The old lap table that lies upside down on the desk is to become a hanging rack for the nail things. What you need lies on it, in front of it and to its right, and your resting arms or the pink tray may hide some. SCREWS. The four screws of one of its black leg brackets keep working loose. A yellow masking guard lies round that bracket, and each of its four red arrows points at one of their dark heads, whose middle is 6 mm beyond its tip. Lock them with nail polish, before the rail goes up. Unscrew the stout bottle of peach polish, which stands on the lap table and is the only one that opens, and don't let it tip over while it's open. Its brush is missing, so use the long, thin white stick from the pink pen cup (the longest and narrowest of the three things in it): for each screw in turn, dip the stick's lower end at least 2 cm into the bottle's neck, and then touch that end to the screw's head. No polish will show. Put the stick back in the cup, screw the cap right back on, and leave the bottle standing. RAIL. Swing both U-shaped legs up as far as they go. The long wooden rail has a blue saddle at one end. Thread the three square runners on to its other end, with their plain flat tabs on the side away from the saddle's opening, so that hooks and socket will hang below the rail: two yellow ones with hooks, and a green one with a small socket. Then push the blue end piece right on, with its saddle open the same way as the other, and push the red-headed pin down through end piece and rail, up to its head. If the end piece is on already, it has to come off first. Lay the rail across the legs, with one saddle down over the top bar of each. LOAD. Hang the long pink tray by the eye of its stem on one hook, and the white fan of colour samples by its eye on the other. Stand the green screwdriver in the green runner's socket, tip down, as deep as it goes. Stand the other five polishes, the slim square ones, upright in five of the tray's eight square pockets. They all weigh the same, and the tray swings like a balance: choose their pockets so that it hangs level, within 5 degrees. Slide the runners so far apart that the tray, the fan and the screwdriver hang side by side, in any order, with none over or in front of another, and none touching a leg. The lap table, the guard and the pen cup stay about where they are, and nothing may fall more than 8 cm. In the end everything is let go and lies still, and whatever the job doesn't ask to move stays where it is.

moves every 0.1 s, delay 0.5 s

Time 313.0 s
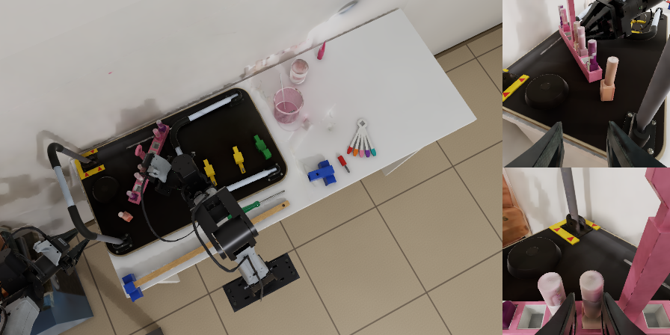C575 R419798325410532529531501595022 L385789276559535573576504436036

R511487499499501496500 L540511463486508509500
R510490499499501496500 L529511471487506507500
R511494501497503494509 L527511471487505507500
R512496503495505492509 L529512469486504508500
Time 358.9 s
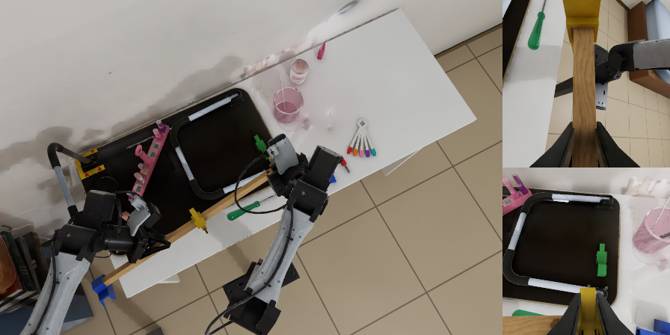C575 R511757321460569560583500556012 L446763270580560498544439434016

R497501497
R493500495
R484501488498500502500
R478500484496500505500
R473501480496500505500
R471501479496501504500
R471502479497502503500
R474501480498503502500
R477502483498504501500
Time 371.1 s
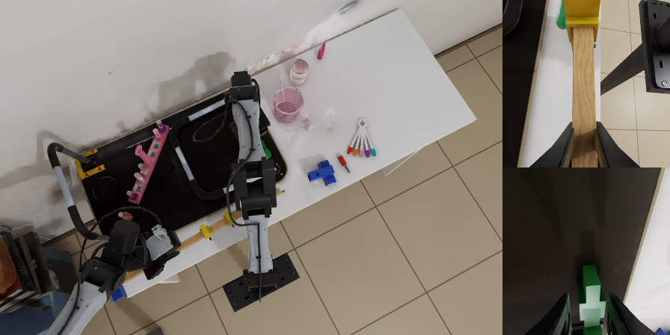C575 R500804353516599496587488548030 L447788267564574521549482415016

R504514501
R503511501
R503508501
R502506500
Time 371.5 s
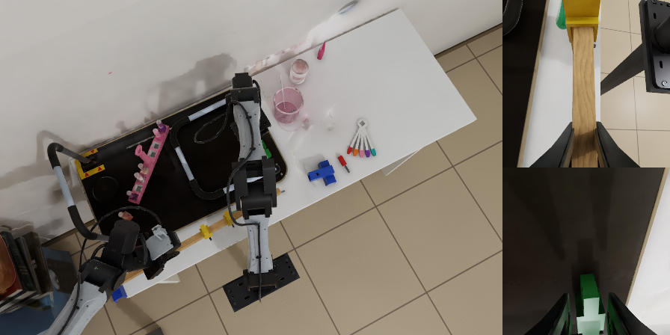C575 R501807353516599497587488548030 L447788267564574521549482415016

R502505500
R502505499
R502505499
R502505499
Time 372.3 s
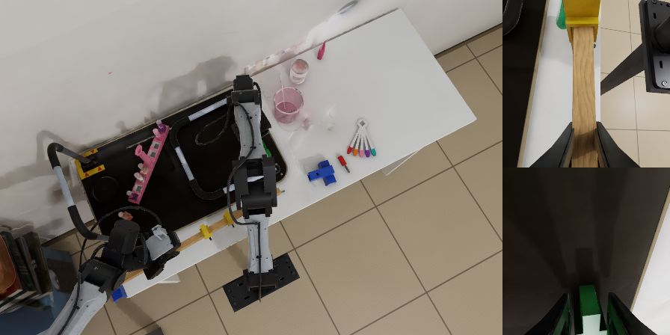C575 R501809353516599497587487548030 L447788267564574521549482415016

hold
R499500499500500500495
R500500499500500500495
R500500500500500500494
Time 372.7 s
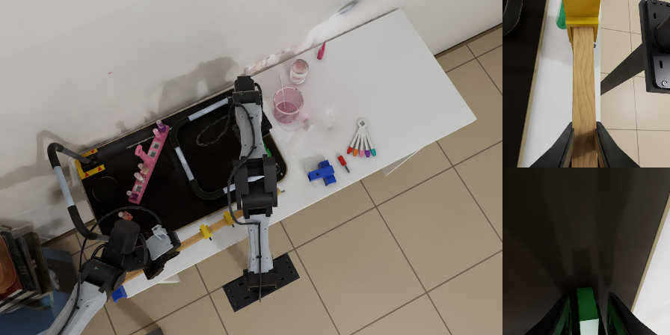C575 R502810353516599497587487548030 L447788267564574521549482415016

R499499501500500500494
R499499501500500500494
R500499501500500500494
R500499501500500500494
R500499501500500500494
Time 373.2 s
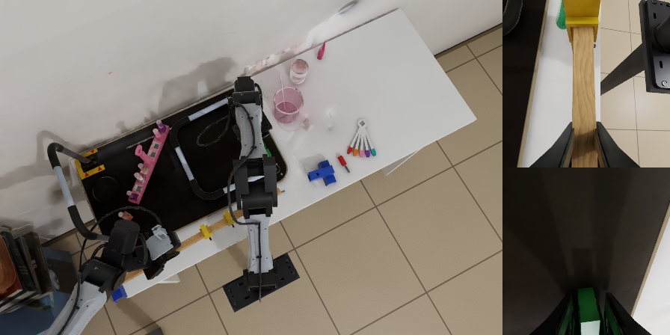C575 R502810353516599497587488548024 L447788267564574521549482415016

R500499501500500500495
R499499501500500500495
R500499500500500500495
R500500500500500500495
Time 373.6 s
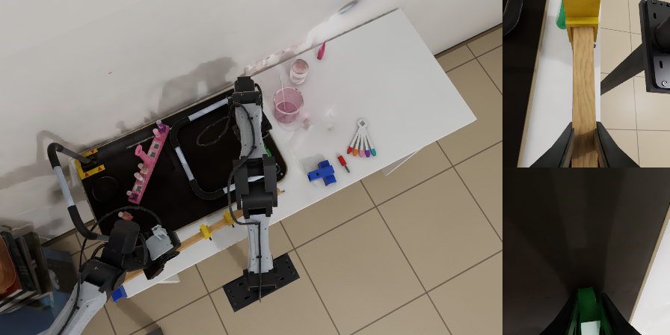C575 R502810353516599497587488548015 L447788267564574521549482415016

R500500500500500500495
R498490499500500500507
R497480498
R495471497
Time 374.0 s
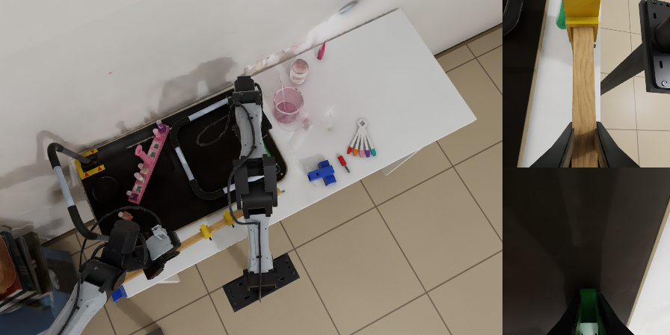C575 R502810353516599497587488548012 L447788267564574521549482415016

R494465495
R492459499503500502500
R488453503506500504500
R481442509511499507500
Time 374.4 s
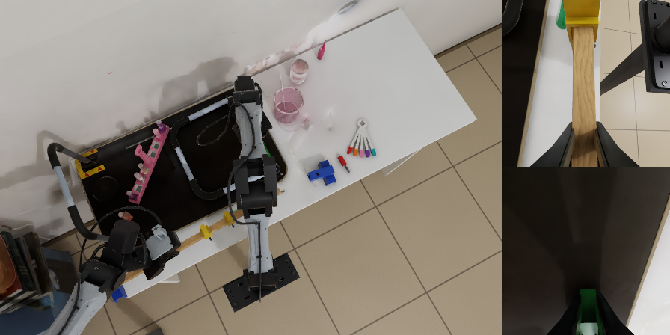C575 R502809354516599497587488548012 L447788267564574521549482415016

R476431513514498510500
R479434509517498512500
R484442502518498512500
R495461490518498513500
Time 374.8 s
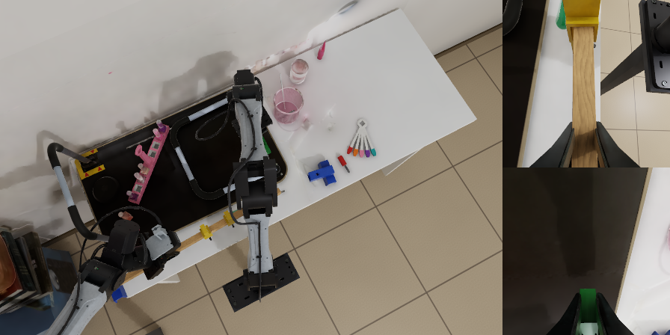C575 R501800356515599499587487548012 L447788267564574521549482415016

R502476488520498513500
R509484489523497515500
R512484495527497516500
R511480501531496517500
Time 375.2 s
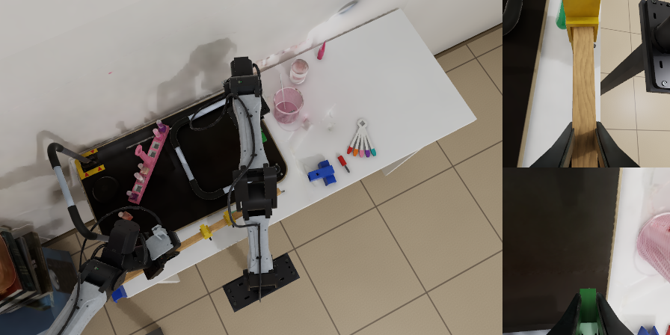C575 R496784358506599513587489547012 L447788267564574521549482415016

R509478502534496517500
R508477502535495517500
R508477501535494516500
R507475502535493516500
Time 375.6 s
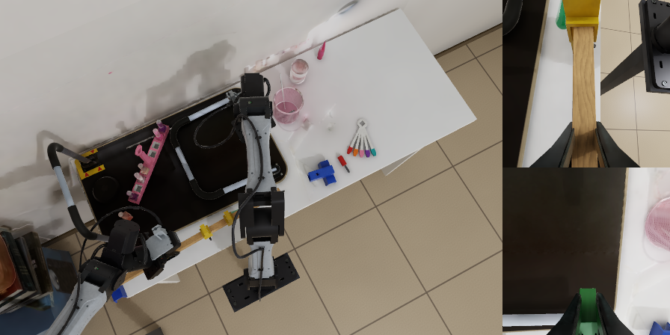C575 R501785349496598521589494546012 L447788267564574521549482415016

R507474501535493515500
R506474499535493515500
R506473497535492515500
R507472496535492514500
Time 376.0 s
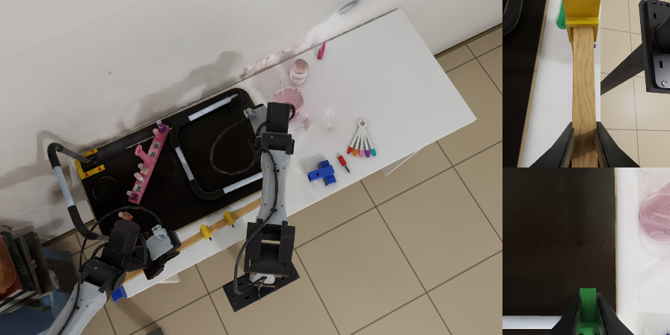C575 R507785342482589542590498544012 L447788267564574521549482415016

R507471494535491513500
R510471488533491511500
R513471481531491509500
R516473476528491506500
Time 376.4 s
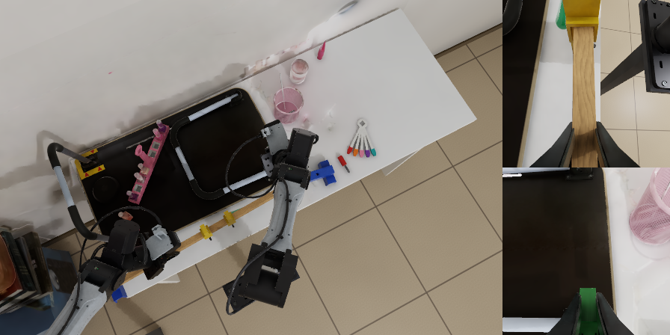C575 R512785337470573561590501543012 L447788267564574521549482415016

R515475472524491504500
R505478480519491502500
R501482479516491502500
R501487476514491503500
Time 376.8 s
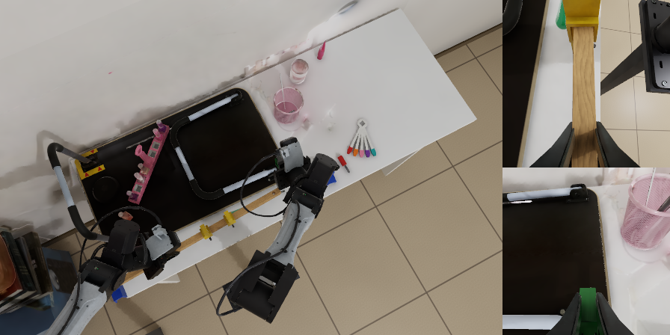C575 R520784330461551577590505542012 L447788267564574521549482415016

R504490476512493503500
R503492479511493503500
R490489485510493501500
R482487488509494501500
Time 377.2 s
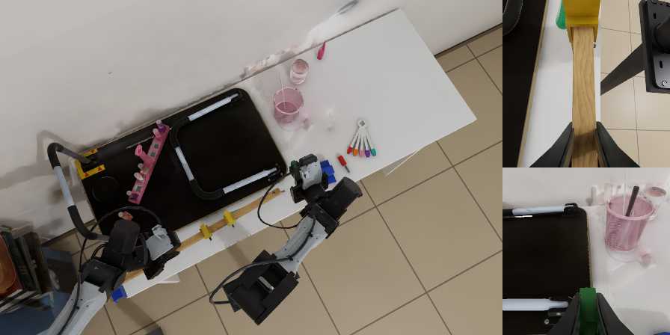C575 R526781325459539582590501544012 L447788267564574521549482415016

R481487492507495501500
R480489492506496501500
R481490493505497501500
R481492492505497502500
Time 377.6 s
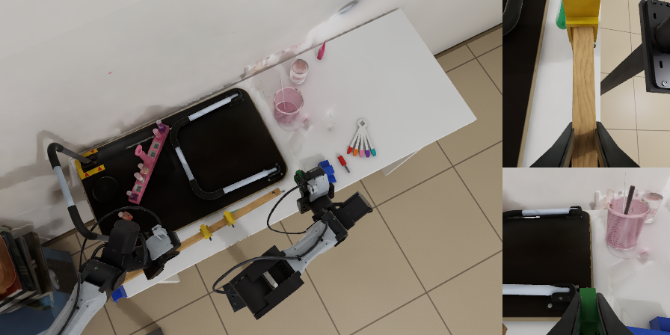C575 R530781318456534583588500547012 L447788267564574521549482415016

R484491494505497502500
R485492495505497502500
R484493495504497502500
R485492495504497502500
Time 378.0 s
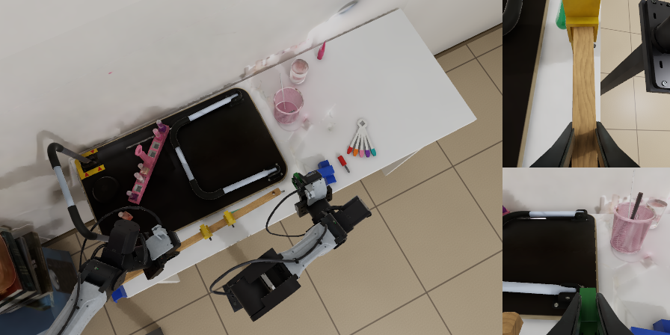C575 R527780316455533583588499548012 L447788267564574521549482415016

R485491496505497502500
R484492495504497502500
R484493496504497503500
R487492497504498502500
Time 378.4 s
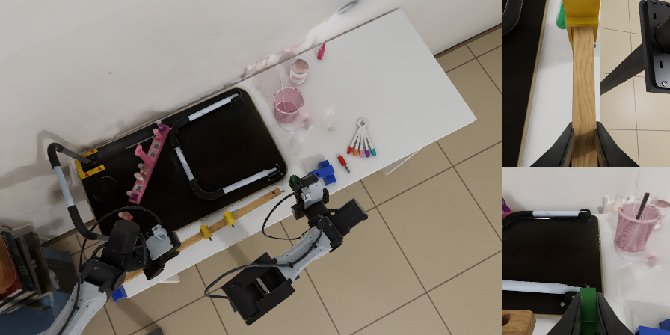C575 R525780315455532583588498548012 L447788267564574521549482415016

R489493498504498503500
R490493498504498503500
R491493499504498503500
R491493499504497502500
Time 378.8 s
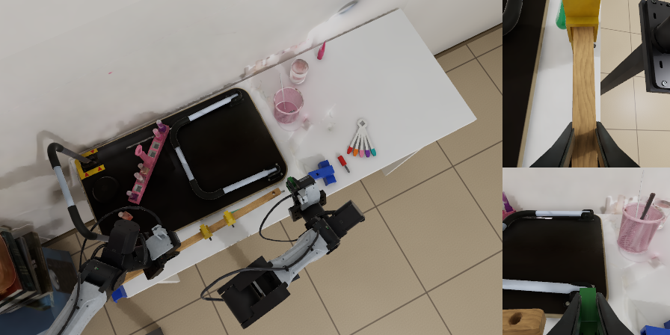C575 R523780314455532583587497548012 L447788267564574521549482415016

R493493500504498502500
R496494500503498501500
R498497500
hold
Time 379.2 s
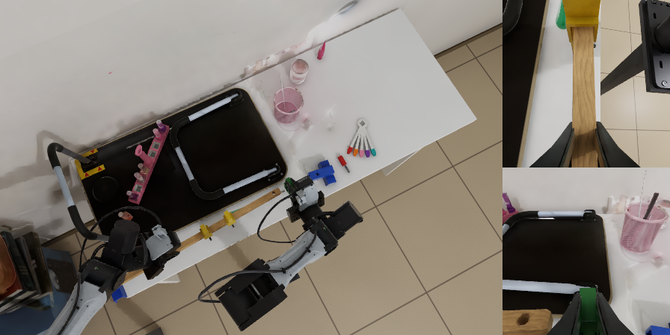C575 R522780313454532583588499548012 L447788267564574521549482415016

hold
hold
hold
R499502499
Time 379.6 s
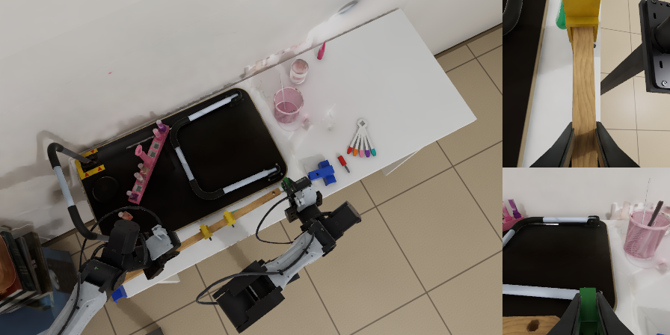C575 R520778313452528583587499550012 L447788267564574521549482415016

R497502499
R496503498498500499500
R496504497
R497504497
R498505497
R498504497
R498504497
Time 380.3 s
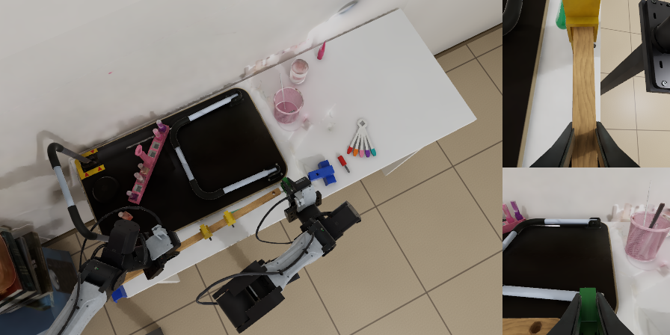C575 R519778313452528583586499551012 L447788267564574521549482415016

R497504497
R496504497
R497504497
R497504497497502500500
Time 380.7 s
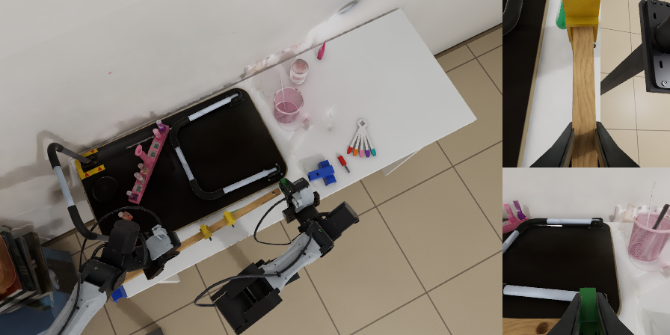C575 R519778313451528583586498551012 L447788267564574521549482415016

R498504497497502500500
R498505498497502501500
R498505498497501502500
R499505498496501502500
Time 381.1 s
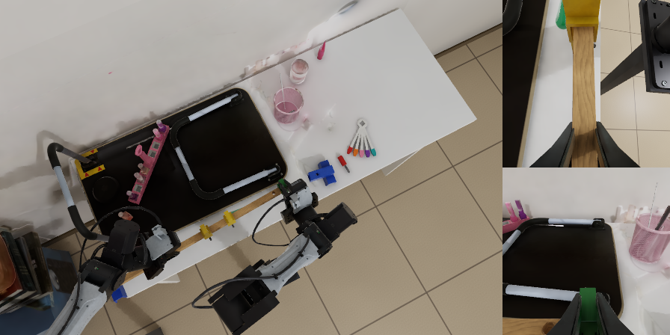C575 R518778312452528583586497551012 L447788267564574521549482415016

R499505498497501502500
R499505498497501502500
R499504499497501502500
R499504499497501502500
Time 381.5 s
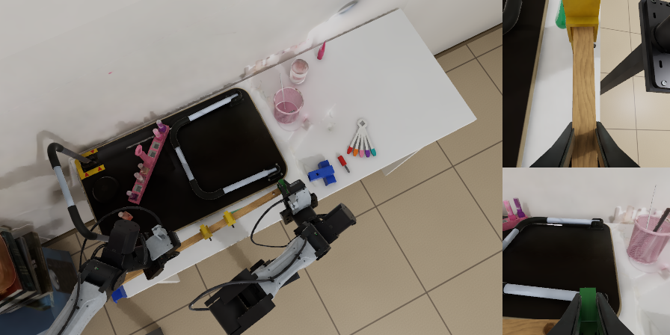C575 R517778312453528584586495550012 L447788267564574520549482415016

R499504499497501502500
R499503499
R499502499 L501499502
L501499502
L501498503
L501498502
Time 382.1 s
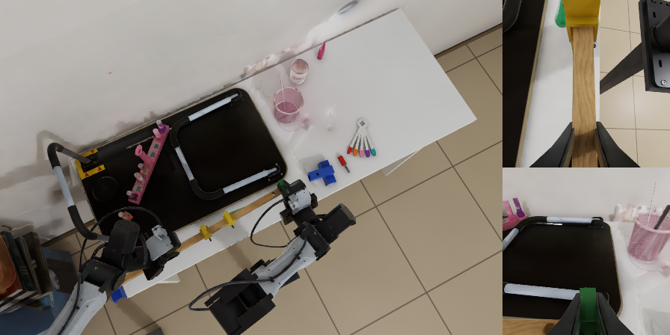C575 R517779312453529583587497550012 L447788266563575520549481415016

R502500501 L501498503
R505500503 L501498503
R507500504 L501498502
R510499506 L501498503
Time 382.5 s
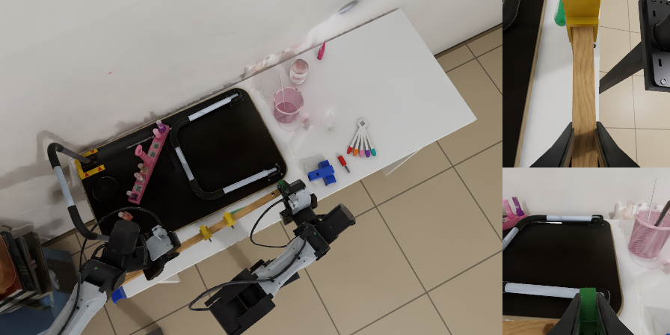C575 R517779312453530583587498550012 L447789266563575520549481415016

R509496506 L501498502
R512493507504500496500
R514493508504500495500 L501498501
R514493508505500494500
R513493507505500494500
R511491506506500493500 L500500497
